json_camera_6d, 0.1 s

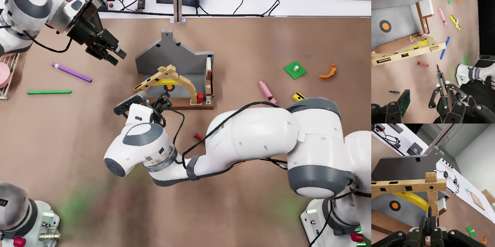R -72 -92 1046, 33 -60 73, 74 -32 -59, 9. L -218 -213 995, 73 52 44, 59 -17 -79, 60. Camera 1147, 1 -45 -89
{"right": {"position": [-0.072, -0.092, 1.046], "rotation": [-0.589, -0.734, -0.338, 0.738, -0.319, -0.595], "gripper": 0.009}, "left": {"position": [-0.218, -0.213, 0.995], "rotation": [0.334, -0.840, 0.428, 0.593, -0.166, -0.788], "gripper": 0.060}}

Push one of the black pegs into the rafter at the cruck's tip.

{"right": {"position": [-0.077, -0.121, 1.056], "rotation": [-0.612, -0.722, -0.324, 0.708, -0.317, -0.631], "gripper": 0.000}, "left": {"position": [-0.218, -0.213, 0.995], "rotation": [0.335, -0.840, 0.428, 0.593, -0.166, -0.788], "gripper": 0.060}}
